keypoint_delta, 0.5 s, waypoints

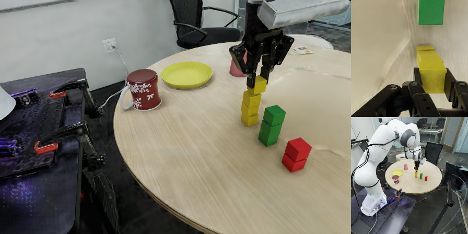R 164 251 441, 2 100 -1, -96 2 -28, 30. Camera 375, -5 61 79, 100 9 0

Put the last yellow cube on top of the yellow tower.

R500495499465501495522499511
